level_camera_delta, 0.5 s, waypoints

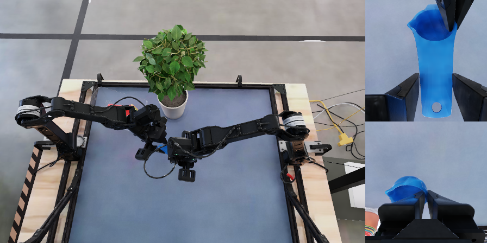R 2 933 272, -36 93 0, -7 -2 -100, 3. L -65 928 324, 62 73 -29, -38 -5 -93, 32. Camera 1035, 1 90 43, 100 -1 0

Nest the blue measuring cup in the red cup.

R509481500500500500540 L500500500500500500468
